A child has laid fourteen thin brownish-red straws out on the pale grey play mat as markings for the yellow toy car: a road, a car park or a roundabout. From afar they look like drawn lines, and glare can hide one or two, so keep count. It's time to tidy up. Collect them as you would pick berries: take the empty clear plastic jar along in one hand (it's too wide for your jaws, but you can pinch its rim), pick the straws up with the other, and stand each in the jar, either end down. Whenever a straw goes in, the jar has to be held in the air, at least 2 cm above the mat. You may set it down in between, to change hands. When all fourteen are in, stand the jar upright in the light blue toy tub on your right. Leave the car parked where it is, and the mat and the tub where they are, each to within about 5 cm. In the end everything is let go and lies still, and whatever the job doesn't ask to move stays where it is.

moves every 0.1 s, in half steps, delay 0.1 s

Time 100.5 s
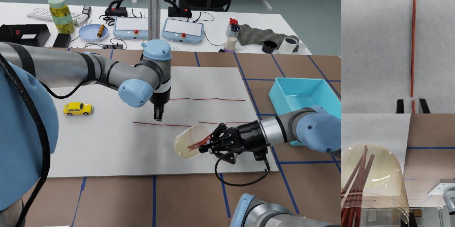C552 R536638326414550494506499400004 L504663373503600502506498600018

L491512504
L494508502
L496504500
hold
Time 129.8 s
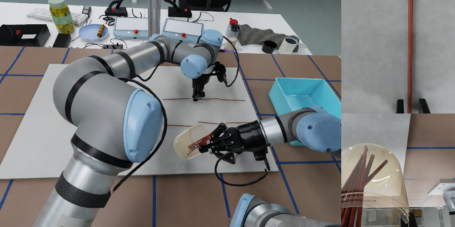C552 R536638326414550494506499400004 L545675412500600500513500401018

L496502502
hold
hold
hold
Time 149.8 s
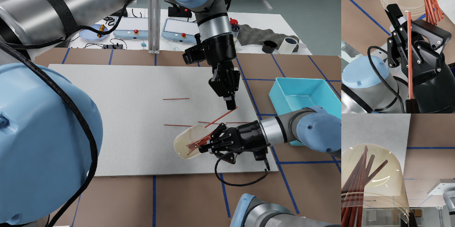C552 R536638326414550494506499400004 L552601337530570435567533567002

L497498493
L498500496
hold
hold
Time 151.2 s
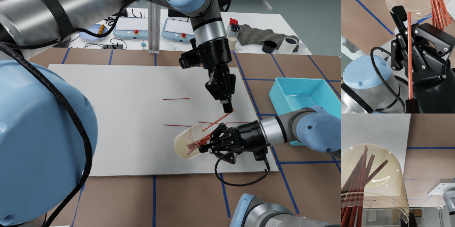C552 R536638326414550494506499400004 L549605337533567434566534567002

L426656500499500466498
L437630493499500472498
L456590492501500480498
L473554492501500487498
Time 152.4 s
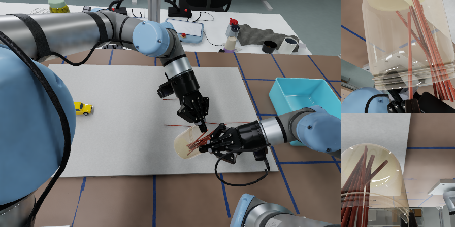C552 R536638326414550494506499400004 L539628337544560433571522567002

L490486517513478523516
L485482526520468533516
L480478532525462540516
L479476534526458543512
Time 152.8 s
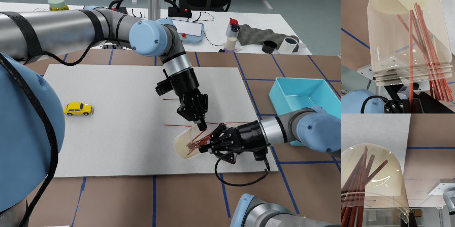C552 R536638326414550494506499400004 L538627339544567440564524573012

L479474534529458544500
L485480526522466534500
L490486517516478524500
L495492509510486513500
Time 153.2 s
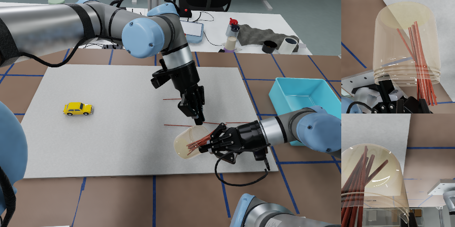C552 R536638326414550494506499400004 L535624343540580454547525585018

L497496503505494507500
hold
hold
hold
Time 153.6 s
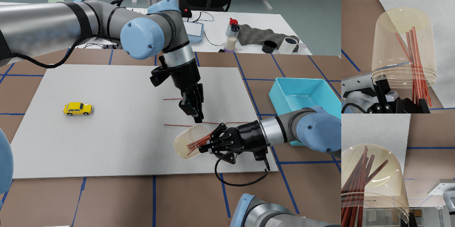C552 R536638326414550494506499400004 L535623343538583459543524587018

hold
L501512519500498504500
L502542573505490517500
L502584648514478535500
L503634730526464552500
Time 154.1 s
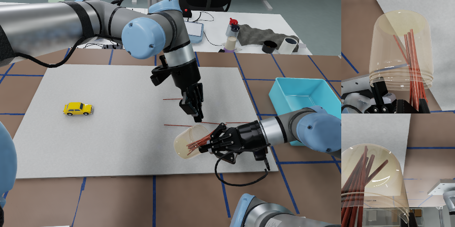C552 R536638326414550494506499400004 L535625346536584460541524588018

L502618702523468545500
L499648748531456554500
L498614686525466540500
L495638722531456546500
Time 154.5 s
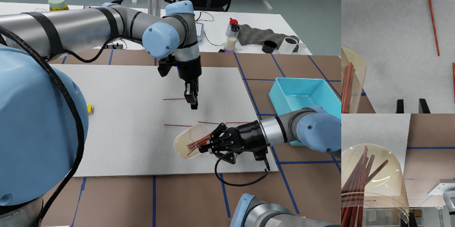C552 R536638326414550494506499400004 L535639372523594473523522595018

L490652737539448547500
L492624693530458537500
L491622685533456534500
L491598644526466526500
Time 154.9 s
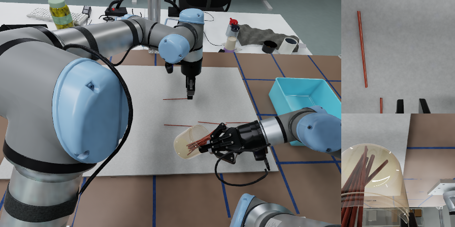C552 R536638326414550494506499400004 L534655397508599489501511599018

L493570600520476518500
L495546562513484510500
L496528534507492506500
L499516518
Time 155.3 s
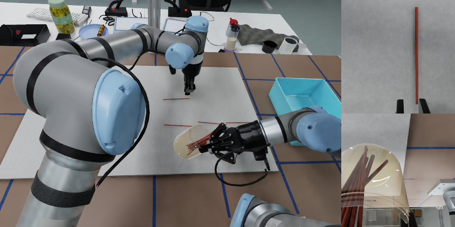C552 R536638326414550494506499400004 L533664411501600499489501599018

L499510509
L500508504
L501506502
L500504500
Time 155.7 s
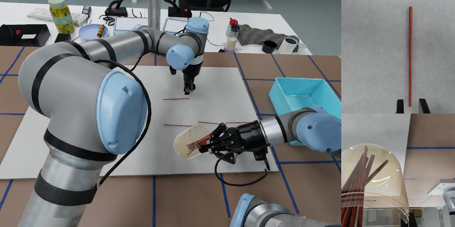C552 R536638326414550494506499400004 L533665413500600500488500599018

hold
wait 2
R516500507
R556502527501502497495
R620502551500502494495
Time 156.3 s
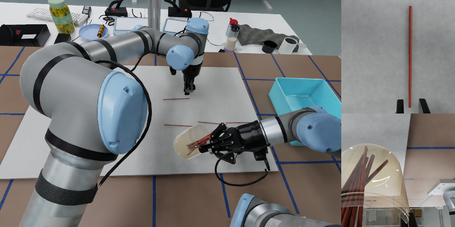C552 R536638326414550494506499400004 L533666413499600500488500599018

R694502568499502492495
R761502569499502492496
R722502552
R756500530
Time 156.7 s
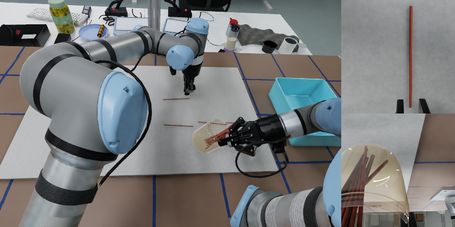C552 R556638333415553495505499400004 L533666413500600500488500599018

R773498503499500503496
R720498495
R729498474500498506495
R708496459501498508496
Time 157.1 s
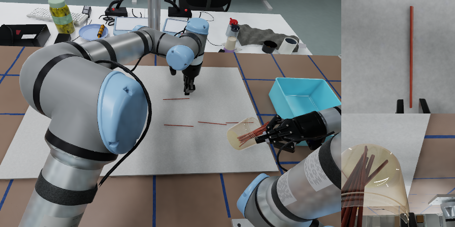C552 R586638336415553495505499400004 L533666413500600500488500599018

R675498457503498507495
R624498465502498506495
R576498475
R540498486
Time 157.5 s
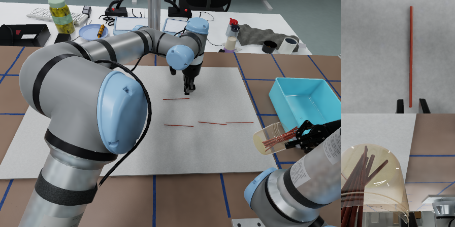C552 R606638332414551495506499400004 L533666413500600500488500599018

R519500494
R509500496
R504500498
hold
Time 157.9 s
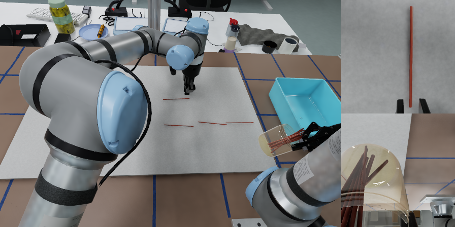C552 R610638330414550494506500400004 L533666413500600500488500599018

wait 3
L508522503
L522562506
L529582508
L528578504
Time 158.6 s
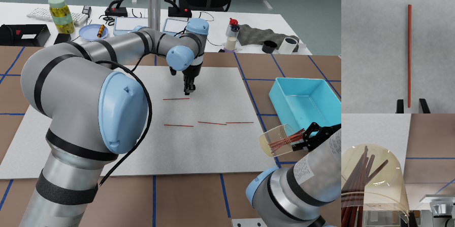C552 R611638330414550494506500400004 L534668413500600500488500599018

L520556502
L513534499
L508520499
L506512498
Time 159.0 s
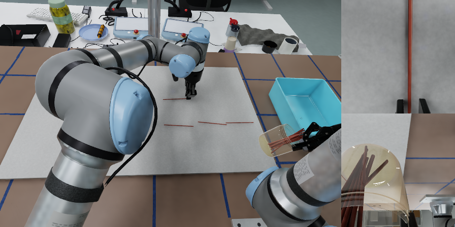C552 R611638330414550494506500400004 L536675414500600500488500599018

L504508498
L504506498
L502504499
hold
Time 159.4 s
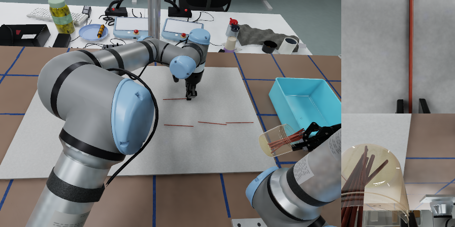C552 R610638330414550494506500400004 L537676414500600500488500599018

hold
hold
hold
L497500499500500500482
L497500499500500500482
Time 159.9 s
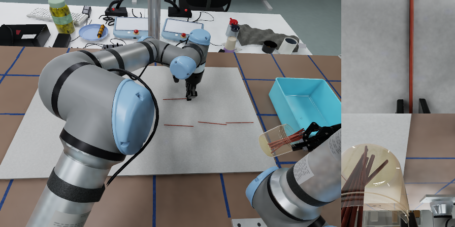C552 R610638330414550494506500400004 L537676414500600500488500599018

L497500499500500500482
hold
L498500501500500500488
hold
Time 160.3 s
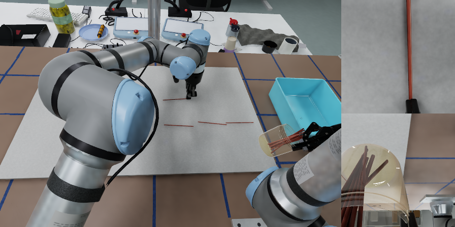C552 R610638330414550494506500400004 L537676414500600500488500599001

L500488500
L500476500
L500476500
L501478502
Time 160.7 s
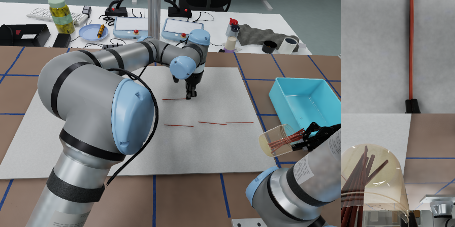C552 R610638330414550494506500400004 L537676413499600500488500599002

L502482504
L502488504
L503492503
L503496501
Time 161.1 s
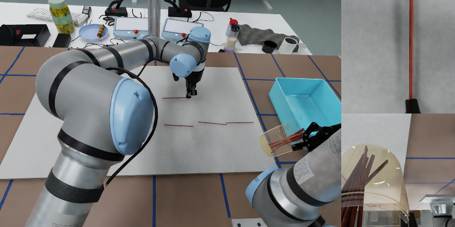C552 R610638330414550494506500400004 L537674413499600500488500599002

hold
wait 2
L518496497500498496498
L564476487507498484498
L632442468512496467498
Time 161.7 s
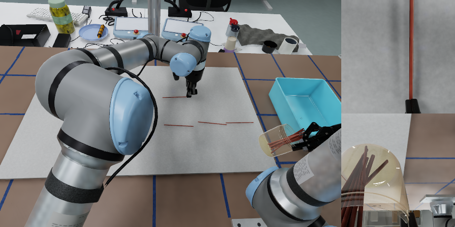C552 R610638330414550494506500400004 L537673414500600500488500599002

L707398442518496448498
L682410443516496455498
L732370412516500439498
L676398428512500454498
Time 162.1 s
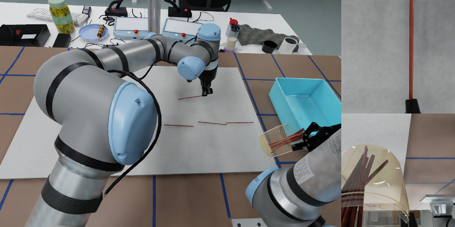C552 R610638330414550494506500400004 L557664409517598507486496599002

L724354387511504437498
L671384407508504451498
L717334358506510435498
L664370384504508451498
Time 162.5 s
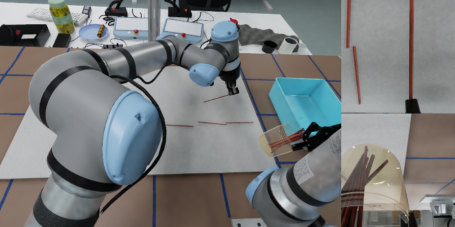C552 R610638330414550494506500400004 L581649398539591511485494599002

L697322331502516436498
L648360364502512452498
L668320313499520440499
L624362353498516453498
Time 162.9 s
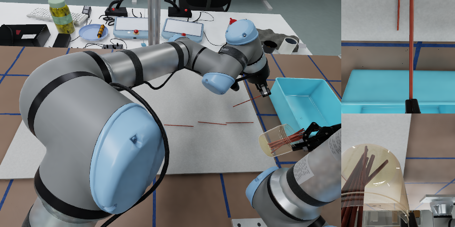C552 R610638330414550494506500400004 L603630382560579511489495599002

L632330310495522446498
L594372354496518458498
L595354325495522455498
L582358324495524457498
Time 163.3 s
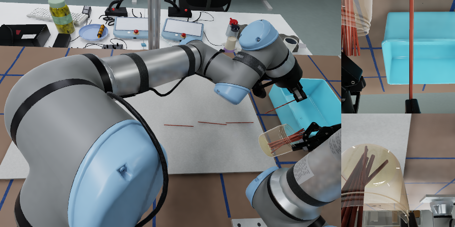C552 R610638330414550494506500400004 L619611362576565504496498600002

L566378344496522463498
L543412383497516476498
L524448427498510486498
L512474461499506492498
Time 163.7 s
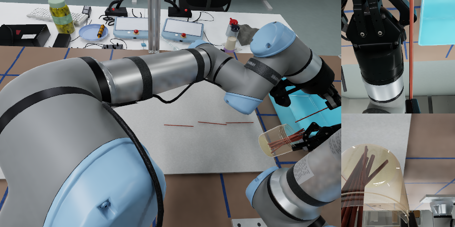C552 R610638330414550494506500400004 L627596344585552497504500600002

L505490481
L503498490
L500500496
hold
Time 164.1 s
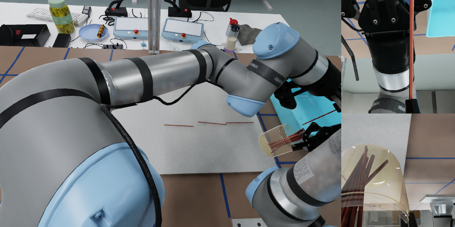C552 R610638330414550494506500400004 L628593340586550495506500600002

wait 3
L499510503
L497530508498500496498
L490560513498500490498
L480596519498498484498
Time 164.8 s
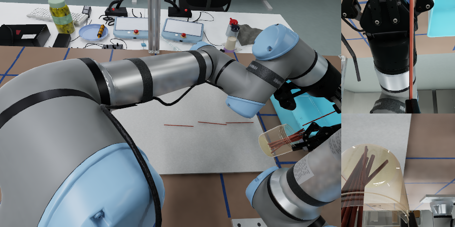C552 R610638330414550494506500400004 L628594340587550495506500600002

L467630520498498479498
L452648515498498475498
L440654507498500475498
L435648498498500475498
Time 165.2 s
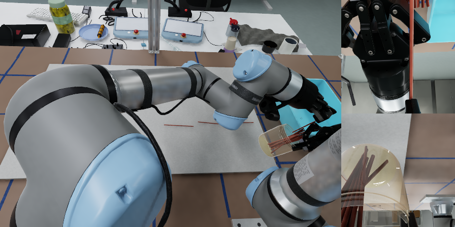C552 R610638330414550494506500400004 L626605342590543495506500600002

L434630492498500479498
L446600490498500484498
L462568492498500490498
L476542495500500494498
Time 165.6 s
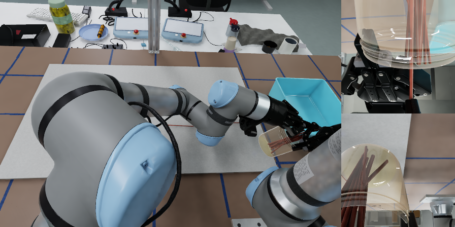C552 R610638330414550494506500400004 L618621341594534494506500600002

L487526499
L494516500
L496512502
L499508503
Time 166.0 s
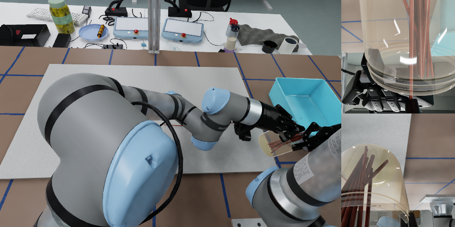C552 R610638330414550494506500400004 L615625340595531494506500600002

L499506503
L499504503
hold
hold
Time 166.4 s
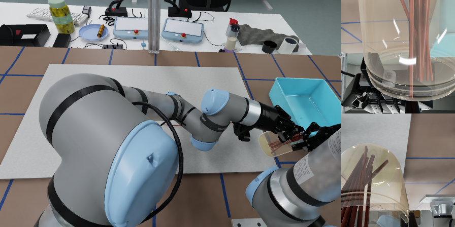C552 R610638330414550494506500400004 L615626341595531494506500600002

hold
hold
L491494499500500517516
L481488501501500534516
L470480501502498549516
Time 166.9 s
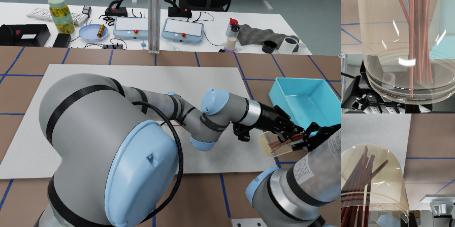C552 R610638330414550494506500400004 L615627341594533494506501600002

L465474499503498559516
L460474497502498564511
L455472497504498568500
L466476496501500551500
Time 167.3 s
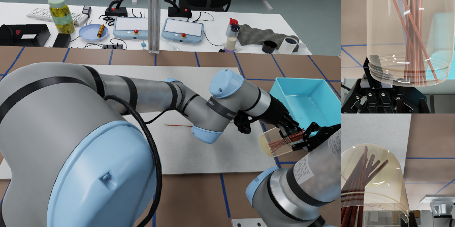C552 R610638330414550494506500400004 L612625342586551495505501600018

L475478497504500535500
L485484495502502521500
L492488497502502510500
L497490497
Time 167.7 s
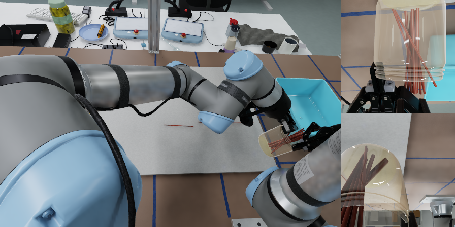C552 R610638330414550494506500400004 L608624342574568496504502600018

L499490498
L502490499
L502492499
L502496499
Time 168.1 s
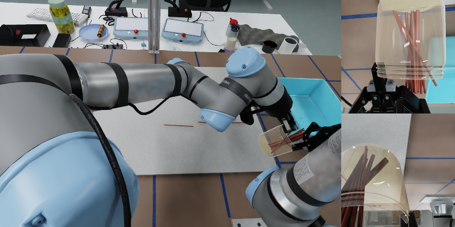C552 R610638330414550494506500400004 L607623341572569496505501600018

hold
hold
hold
L487518516500496504500
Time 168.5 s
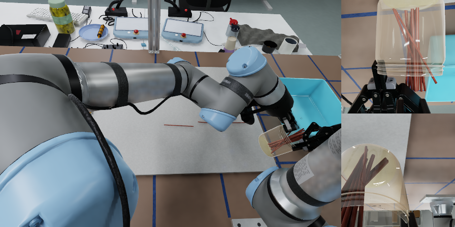C552 R610638330414550494506500400004 L608622341572569496505501600018

L446560554503492523500
L382618604506486547500
L302678650509482574500
L321656627507486564500
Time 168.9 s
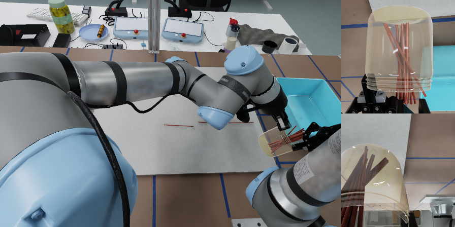C552 R610638330414550494506500400004 L602628347567574499502500600018

L358618592505490550500
L313634593501494562500
L255650597499496578500
L285628581497498568500
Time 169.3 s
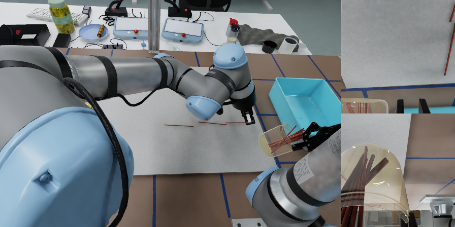C552 R610638330414550494506500400004 L584642360549587504497496600018

L244630576493502578500
L308592548493504557500
L302584537491506558500
L334564527491506547500
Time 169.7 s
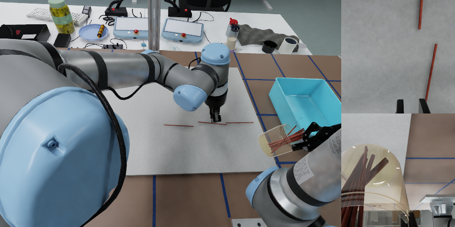C552 R610638330414550494506500400004 L554659371518598504498496600018

L375548516493504535500
L418532510495504524500
L452520504494502513500
L474512500497502508500
